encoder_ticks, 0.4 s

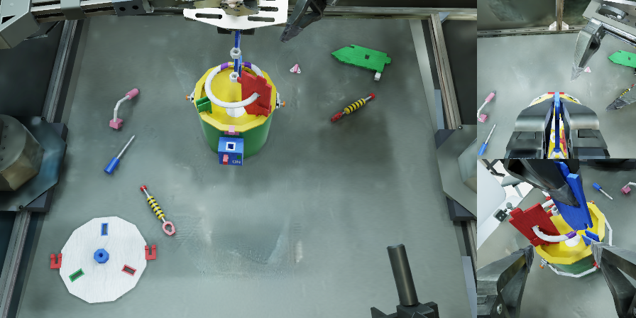R joints -47 22 -4 65 89 -87, 175 -35 228, -71 57 -41, 70 62 -35, 63. L joints 7 18 -21 30 87 -80, 158 22 252, 51 -3 -86, -5 -100 0, 4. Camera -374 3 836, 44 2 -90, 3 -100 -1
1510,2293,2000,2784,3058,1059,63,2129,2251,1810,2384,3042,1134,4

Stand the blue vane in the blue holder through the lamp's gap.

1510,2293,2000,2784,3058,1059,63,2128,2240,1839,2385,3020,1124,0
